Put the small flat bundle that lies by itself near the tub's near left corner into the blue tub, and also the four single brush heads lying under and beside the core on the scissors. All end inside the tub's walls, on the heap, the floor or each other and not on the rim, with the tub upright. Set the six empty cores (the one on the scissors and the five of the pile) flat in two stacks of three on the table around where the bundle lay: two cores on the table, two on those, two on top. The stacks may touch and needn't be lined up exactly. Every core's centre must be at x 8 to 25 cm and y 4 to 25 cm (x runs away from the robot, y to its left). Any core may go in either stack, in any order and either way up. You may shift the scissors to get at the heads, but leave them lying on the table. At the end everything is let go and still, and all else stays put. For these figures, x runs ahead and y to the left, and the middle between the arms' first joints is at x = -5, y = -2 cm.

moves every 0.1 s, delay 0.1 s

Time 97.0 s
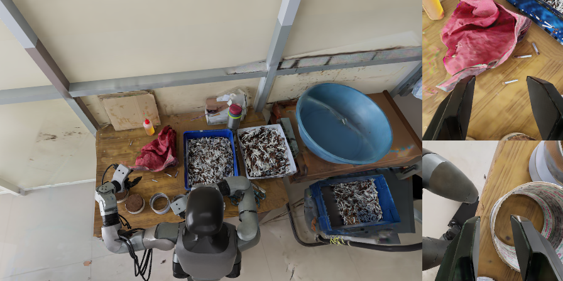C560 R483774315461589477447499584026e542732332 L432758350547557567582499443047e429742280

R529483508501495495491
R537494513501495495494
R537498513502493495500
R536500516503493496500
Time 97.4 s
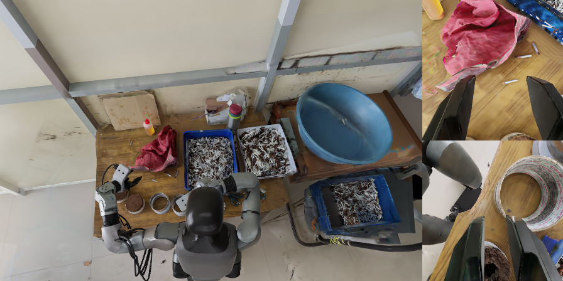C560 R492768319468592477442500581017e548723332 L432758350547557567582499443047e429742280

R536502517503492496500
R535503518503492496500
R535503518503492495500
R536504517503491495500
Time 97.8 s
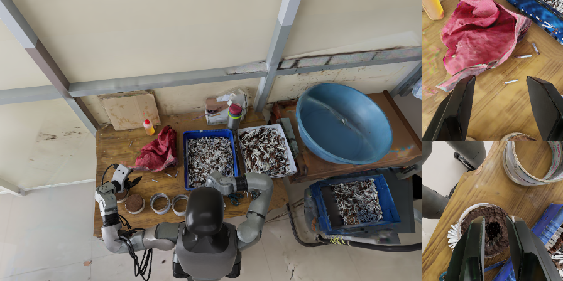C560 R505768325475594479435499576017e560719329 L432758350547557567582499443047e429742280

R537505517503491495500
R539505517504490496500
R539505516504489496500
R540505514504487496500
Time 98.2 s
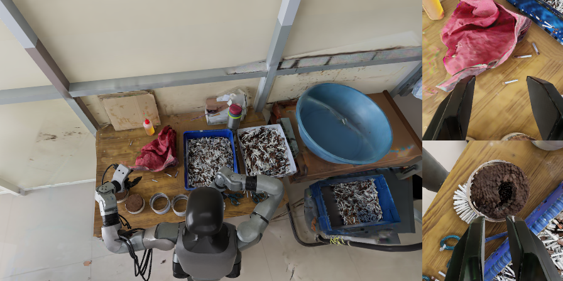C560 R518770331482597481427500568017e569718325 L432758350547557567582499443047e429742280

R539506512504486496500
R541506511505486496500
R541506510505485496500
R541506509505485496500
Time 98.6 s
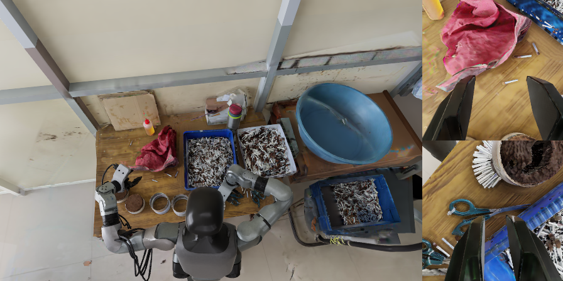C560 R531772335489598484417500555017e576718319 L432758350547557567582499443047e429742280

R541506508505484496500
R542506507505484497500e511494484
R542506507505485497500e509494485
R529505504503490498500
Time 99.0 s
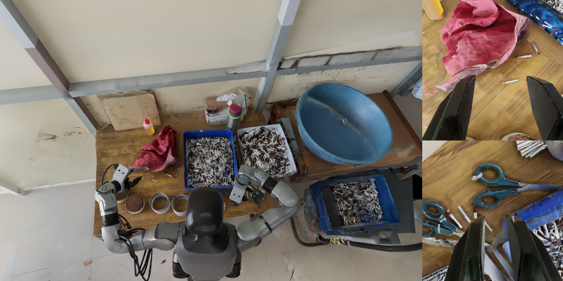C560 R545773339496599490408500538017e581718314 L432758350547557567582499443047e429742280

R524510503502490498500
R522512503503490499500
R525513503503490498500
R517508502502494499500
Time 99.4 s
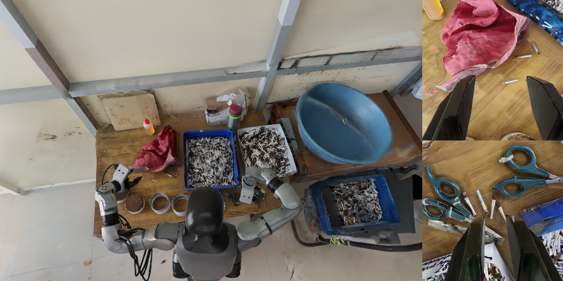C560 R553777340499600494403501525017e582718311 L432758350547557567582499443047e429742280

R510509502502496499500
R506510501502497500500
R505511501502497500500
R503509501502497500500
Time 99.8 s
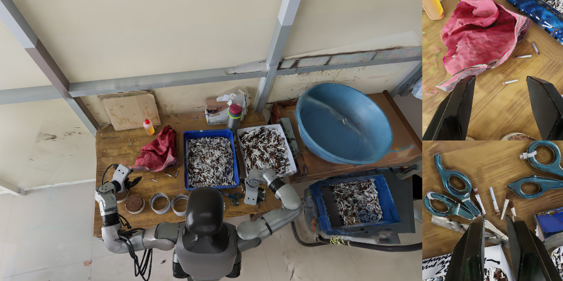C560 R557780340501600497402501517017e583719311 L432758350547557567582499443047e429742280

R502508501502497500500
R502507501
R501507500501498501500
R501506500501498501500
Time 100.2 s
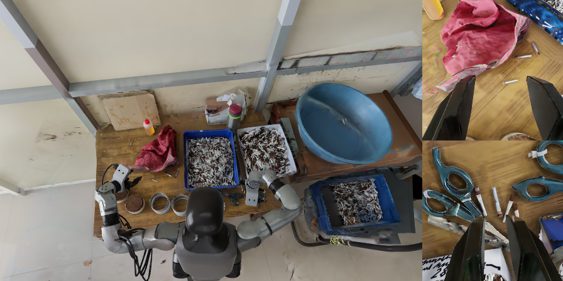C560 R557783341501600499401501514017e583720311 L432758350547557567582499443047e429742280

R502506500501498500500
R502504500
R501502500
hold
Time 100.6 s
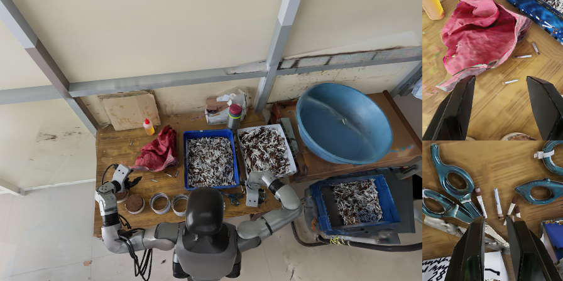C560 R558785341501600500401501511017e583721311 L432758350547557567582499443047e429742280

hold
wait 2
R499507498
R498513497
R497515497
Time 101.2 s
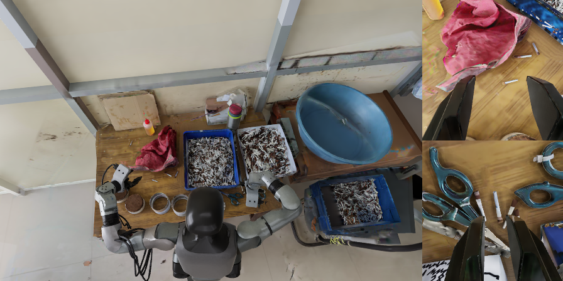C560 R557786340501600500401501511017e583721311 L432758350547557567582499443047e429742280

R498510498
R499508499
R500508499
R500509499
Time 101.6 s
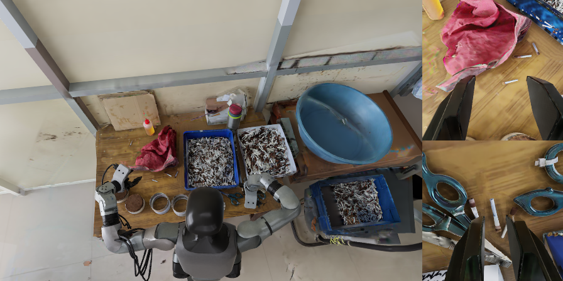C560 R557790340500600500401500511017e583723311 L432758350547557567582499443047e429742280

R502507499
R502507499
R503507499
R502508499
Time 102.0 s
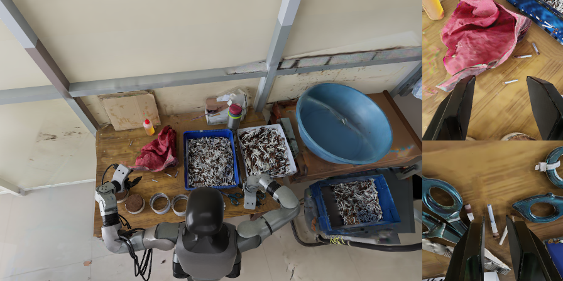C560 R556792340500600500401500511017e583724312 L432758350547557567582499443047e429742280

R502507499
R502507499499501499483
R503507498499501499483
R506506497498501498494
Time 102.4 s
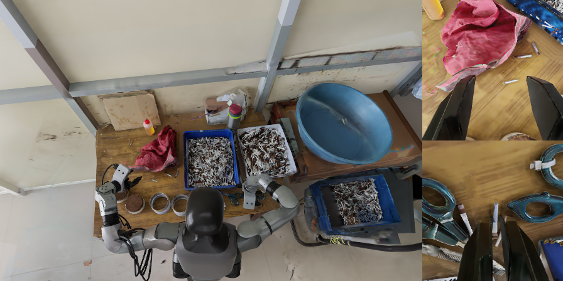C560 R555792340498600501401498510005e583724312 L432758350547557567582499443047e429742280

R505506497
R505506497
R506506497499501497500
R505506497499501497498
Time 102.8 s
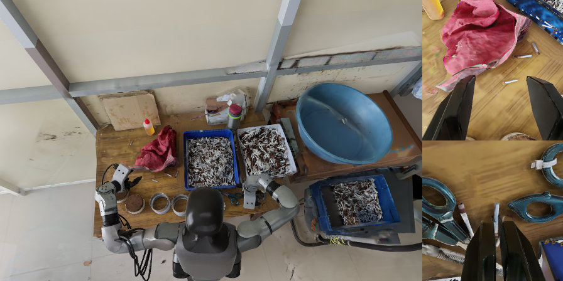C560 R555792341498600501400498510003e583724312 L432758350547557567582499443047e429742280

R505506497499501497498
R506506497
R505506497
R505506496
R505506497
R505506496
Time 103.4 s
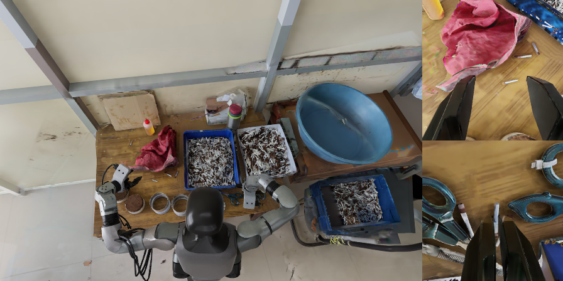C560 R555792341498600501400498510003e583724312 L432758350547557567582499443047e429742280

R505506496
R505506496
R506506497
R505506496
R505506496
R505506496
R506489497
R506473496
R502456496
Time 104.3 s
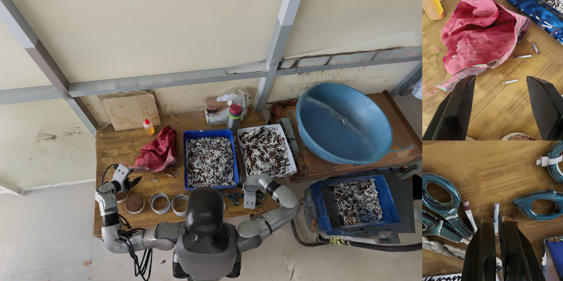C560 R557790341501600501401501511003e583723312 L432758350547557567582499443047e429742280

R496450496498501502498
R489455501498502502498
R483464504498503502498
R473481511498504501498
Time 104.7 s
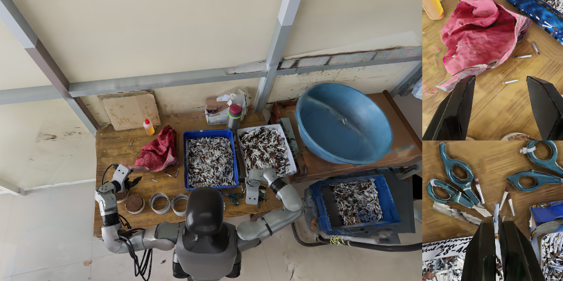C560 R555775341501600501401501511003e583717310 L432758350547557567582499443047e429742280

R469492516499506501498
R465499519499506501498
R467499521500506500498
R467500522500506500498
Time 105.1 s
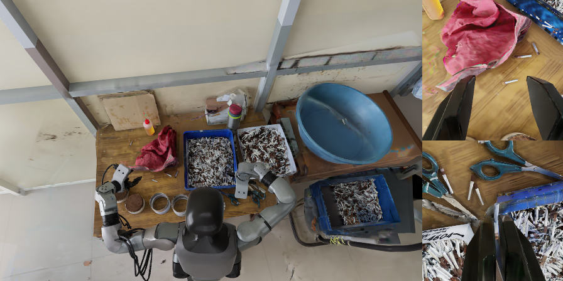C560 R543772346500600500401500514003e577717318 L432758350547557567582499443047e429742280

R468500522500507500498
R481500515500506500498
R485505513500505500498
R487509512500505499498e483497509
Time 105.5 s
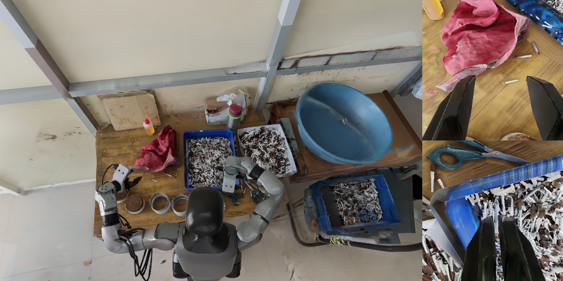C560 R533772352500600499402500519003e568719325 L432758350547557567582499443047e429742280

R484512512501504499498e480497511
R494514508501505499498
R499515504500504500498
R501512503500503500498
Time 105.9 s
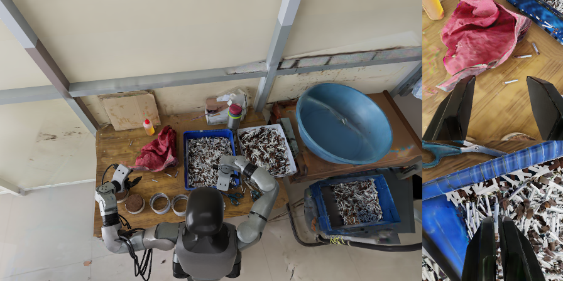C560 R528777354500600499402500522003e563719328 L432758350547557567582499443047e429742280

R501510503
R501508503
R501507503
R501506503501502499498
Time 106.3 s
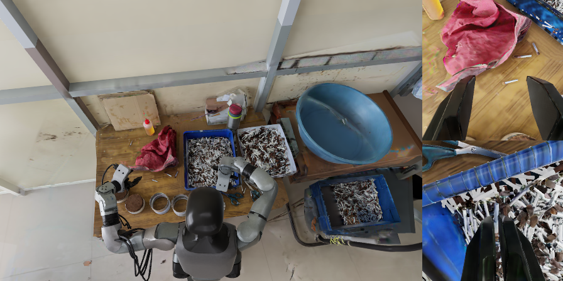C560 R528780355500600499403500523003e563721328 L432758350547557567582499443047e429742280

R501506502
R501506502
R501505501
R501502501
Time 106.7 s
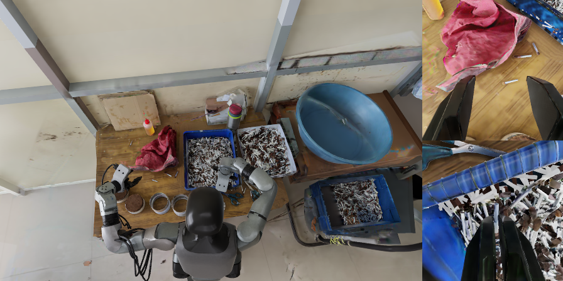C560 R528782355500600499403500525003e562722329 L432758350547557567582499443047e429742280

R502501502
R501500502
R501500502
hold
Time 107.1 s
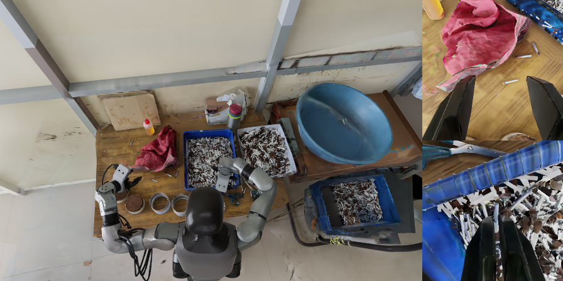C560 R528783355500600499403500525003e562722329 L432758350547557567582499443047e429742280

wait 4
R500499500500500500514
R500499500500500500514
R500500500500500500511
hold
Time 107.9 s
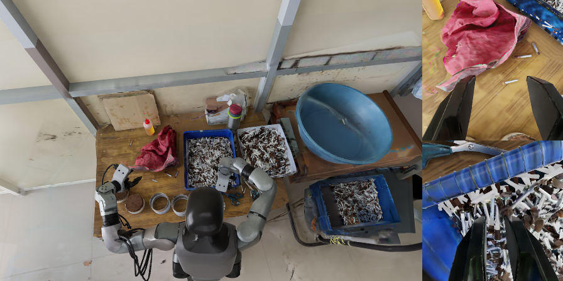C560 R528783355500600499403501525015e562722329 L432758350547557567582499443047e429742280

hold
hold
hold
R500486500
R500471500501501501500
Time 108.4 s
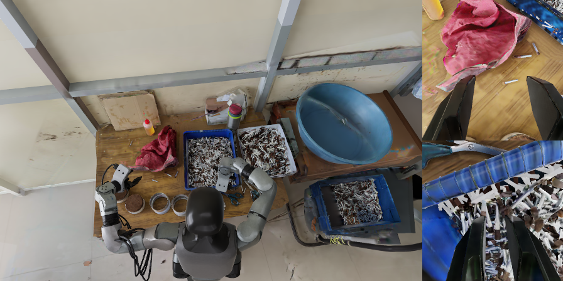C560 R528783356501600500403501525016e563721328 L432758350547557567582499443047e429742280

R509467495500501503500
R518472489500501504500
R526485485499500504500
R528494484500499504500
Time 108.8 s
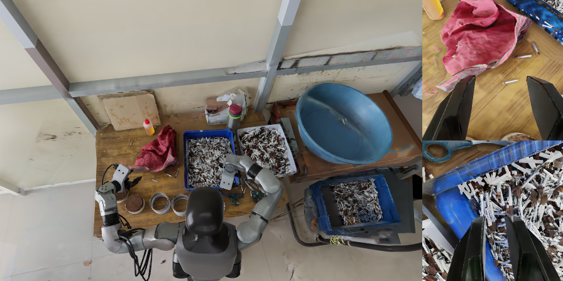C560 R534773355500600501404499528016e568717325 L432758350547557567582499443047e429742280

R529499483500499504500
R531501484
R531502484500499502500
R531503485
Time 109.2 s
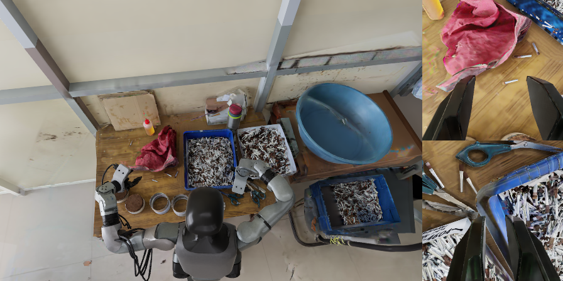C560 R546772350496600502404496529016e577715317 L432758350547557567582499443047e429742280

R520503489500499502500
R513511492
R509517493
R511519494
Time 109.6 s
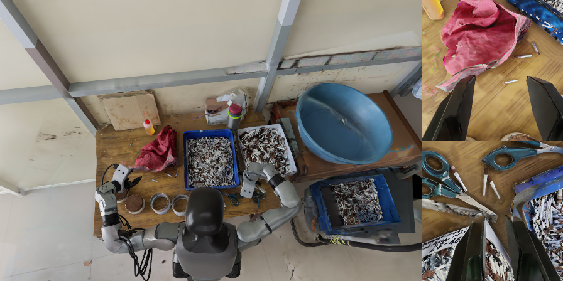C560 R553774347494600502404494529016e581715312 L432758350547557567582499443047e429742280

R507517496
R503516497
R501514498
R500512498
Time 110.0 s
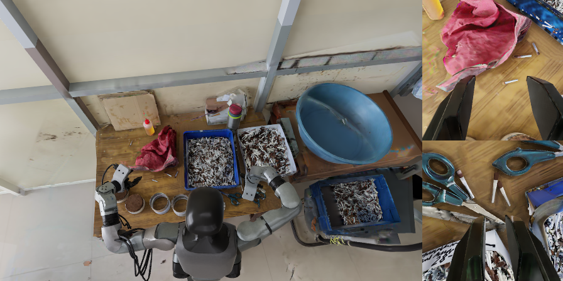C560 R555779346494600502404494528016e582717312 L432758350547557567582499443047e429742280

R499510498
R500509498
R500509498
R500509498
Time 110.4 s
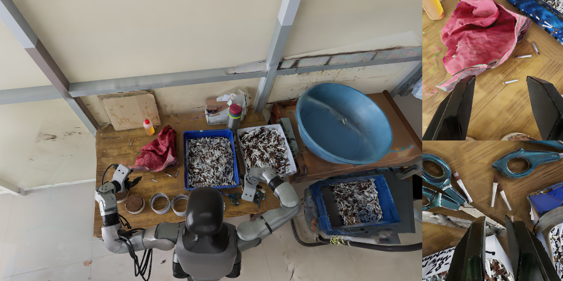C560 R555782346494600503404494528016e582718312 L432758350547557567582499443047e429742280

R500509498
R501506498
R501504498
R501503498
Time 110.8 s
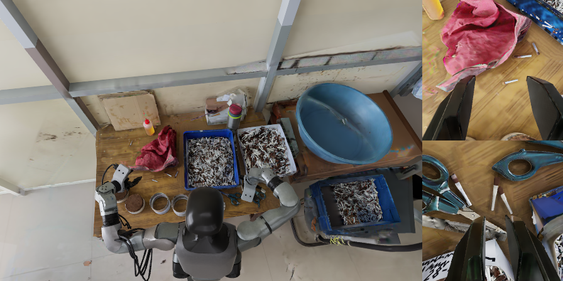C560 R555784346494600503404494528016e582719313 L432758350547557567582499443047e429742280

R501503497
R500503497
R500503497
R500502498
hold
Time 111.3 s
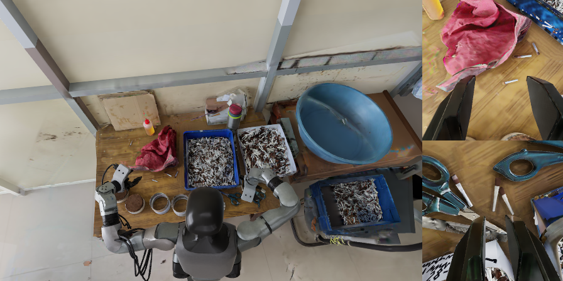C560 R555784346494600502404494528016e582719313 L432758350547557567582499443047e429742280

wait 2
R501509502500502500500
R502517505500503500500
R502519505500503500500
R503515505
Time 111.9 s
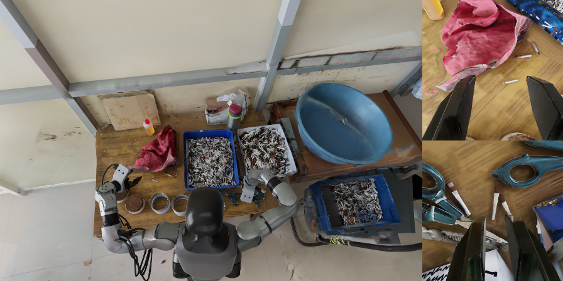C560 R554788346494600501405494529016e581721314 L432758350547557567582499443047e429742280

R502512504
R502511503
R502507502501501500484
R502504502501501500484
